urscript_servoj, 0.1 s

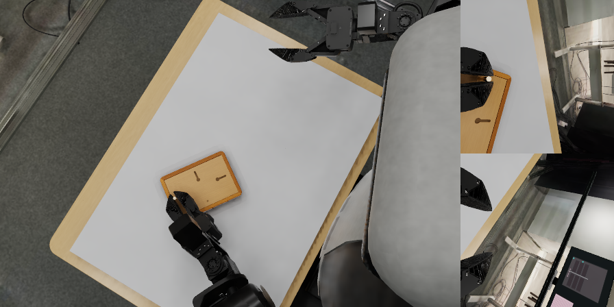R joints 42 -22 -14 -103 -1 -20 24, 332 -309 233, 87 36 -34, 47 -83 31, 60. L joints 13 18 -30 -81 17 2 7, 361 82 43, 75 -33 -58, -36 -93 7, 6. Camera 203 89 1025, 10 -16 -98, -86 -50 0
servoj([0.7264, -0.3778, -0.2511, -1.8045, -0.0183, -0.3564, 0.4250]) # right
rq_move(88) # right
servoj([0.2182, 0.3081, -0.5291, -1.4145, 0.2911, 0.0369, 0.1179]) # left
rq_move(238) # left

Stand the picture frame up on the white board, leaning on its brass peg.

servoj([0.7201, -0.3731, -0.2390, -1.7358, 0.0217, -0.4687, 0.4061]) # right
servoj([0.2229, 0.3212, -0.5290, -1.4396, 0.2958, 0.0526, 0.1157]) # left
rq_move(255) # left
